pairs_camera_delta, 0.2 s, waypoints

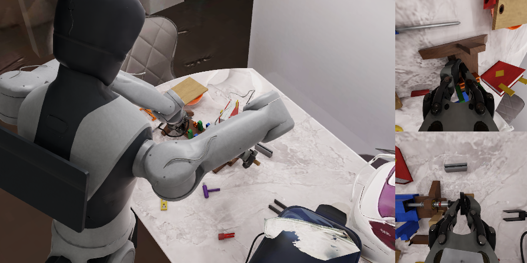R 188 90 1747, 46 25 85, 69 50 -52, 11. L -61 -24 1901, 16 25 95, 72 -69 6, 0. Camera 1398, 0 -69 -72

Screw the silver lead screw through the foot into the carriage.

R: position x=-5 y=-3 z=+3 rotation rx=+0.0 ry=-0.3 rz=+0.0 grip=-11 | L: position x=-1 y=+6 z=-1 rotation rx=-0.9 ry=+0.0 rz=+0.4
